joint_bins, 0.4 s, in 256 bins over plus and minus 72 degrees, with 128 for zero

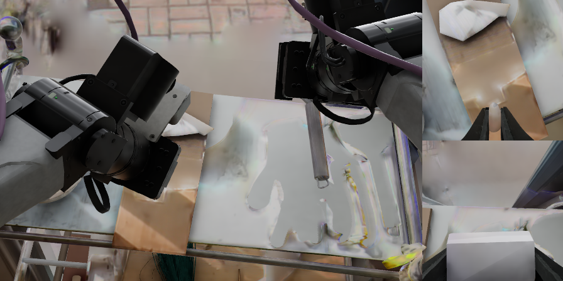R joints 17 112 109 -54 11 20, 483 -193 135, 58 -3 -82, -9 -100 -3, 60. L joints -38 111 102 -52 -2 -8, 383 18 93, 40 -26 -88, -50 -87 3, 9. Camera -6 2 714, 56 -8 -82, -5 -100 6

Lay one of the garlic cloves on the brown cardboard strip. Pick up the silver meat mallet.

129 140 145 114 132 138 113 127 138 129 128 128 128 17
